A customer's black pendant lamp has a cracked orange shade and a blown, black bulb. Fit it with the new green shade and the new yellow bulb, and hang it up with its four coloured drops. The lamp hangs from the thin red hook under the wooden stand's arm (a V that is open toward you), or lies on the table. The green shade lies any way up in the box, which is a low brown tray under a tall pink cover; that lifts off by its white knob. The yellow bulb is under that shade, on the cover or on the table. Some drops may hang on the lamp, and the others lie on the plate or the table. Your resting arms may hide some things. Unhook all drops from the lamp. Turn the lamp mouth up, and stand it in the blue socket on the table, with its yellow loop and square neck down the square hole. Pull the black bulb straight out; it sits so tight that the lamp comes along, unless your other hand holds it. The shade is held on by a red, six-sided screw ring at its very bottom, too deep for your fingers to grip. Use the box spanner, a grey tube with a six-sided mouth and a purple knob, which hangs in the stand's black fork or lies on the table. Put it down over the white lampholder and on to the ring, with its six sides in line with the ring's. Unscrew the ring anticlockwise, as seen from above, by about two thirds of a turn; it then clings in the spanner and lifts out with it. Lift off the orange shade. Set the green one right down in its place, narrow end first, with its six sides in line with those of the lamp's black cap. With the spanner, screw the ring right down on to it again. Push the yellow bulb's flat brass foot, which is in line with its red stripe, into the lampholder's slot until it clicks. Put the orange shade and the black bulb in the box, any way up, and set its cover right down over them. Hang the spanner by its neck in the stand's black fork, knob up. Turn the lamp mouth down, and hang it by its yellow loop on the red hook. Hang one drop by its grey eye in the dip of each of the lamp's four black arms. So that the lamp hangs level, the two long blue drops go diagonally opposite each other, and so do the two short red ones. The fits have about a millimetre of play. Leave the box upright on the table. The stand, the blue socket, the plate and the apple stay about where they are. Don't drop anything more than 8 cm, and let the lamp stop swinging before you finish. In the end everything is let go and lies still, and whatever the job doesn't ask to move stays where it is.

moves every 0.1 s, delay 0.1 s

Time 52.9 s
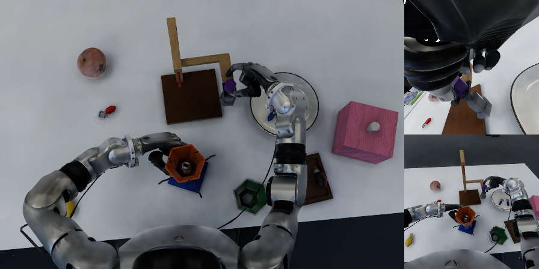C575 R521708336429570491514501401038e548691271 L492718289559550436573500568052e429682264

R499501500500500499475
R499501499499500499475
R500501499499500499490
R500501500500500499493
R500501500500500500493
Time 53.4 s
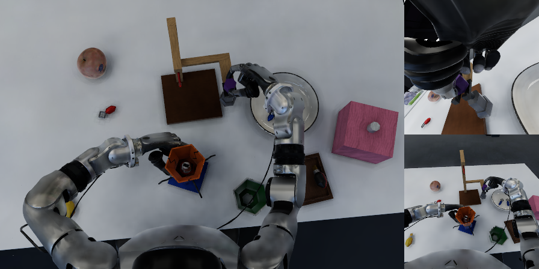C575 R521708336430570491513501401025e548692270 L492718289559550436573500568052e429682264

R500501499500500500493
R500496500
R500490501
R501488498
R501487495
R502490490
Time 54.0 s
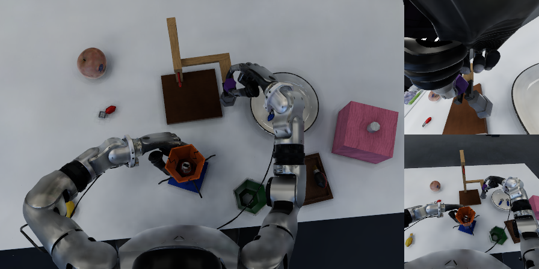C575 R521707336430571490513500401025e548692270 L492718289559550436573500568052e429682264

R502494487
R502494486
R502493485
R503493485
R503493485
